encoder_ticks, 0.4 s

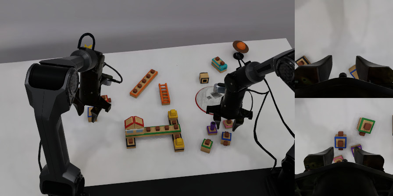R joints 22 105 -45 1 33 40, 250 -193 78, 2 -1 -100, 29 96 -1, 43. L joints -19 102 -62 11 60 8, 291 255 148, -3 15 -99, 53 84 12, 43. Camera -489 151 1047, 68 -7 -73, -11 -99 0
2296,3244,1540,2057,2428,2500,43,1836,3212,1341,2176,2726,2135,43

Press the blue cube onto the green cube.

2280,3260,1574,2086,2388,2473,44,1836,3212,1341,2176,2726,2135,44
